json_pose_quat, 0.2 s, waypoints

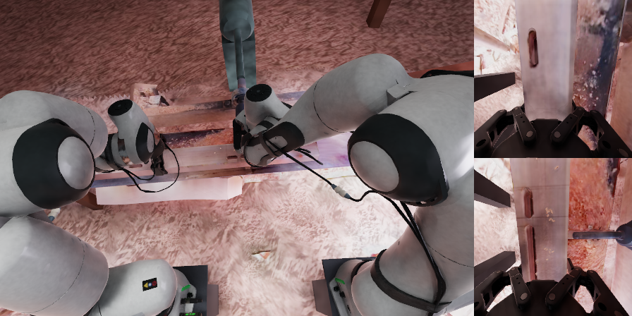R 457 -41 34, 0 -2 -100, 100 1 0, 87. L 452 335 30, 0 -2 -100, 100 1 0, 88. Camera 3 -1 910, 45 6 -89, -4 -100 -9
{"right": {"position": [0.457, -0.041, 0.034], "rotation": [0.008, 0.705, 0.709, -0.009], "gripper": 0.087}, "left": {"position": [0.452, 0.335, 0.030], "rotation": [0.007, 0.705, 0.709, -0.009], "gripper": 0.088}}

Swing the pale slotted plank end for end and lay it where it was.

{"right": {"position": [0.455, -0.041, 0.038], "rotation": [0.008, 0.706, 0.708, -0.008], "gripper": 0.055}, "left": {"position": [0.448, 0.335, 0.035], "gripper": 0.055}}
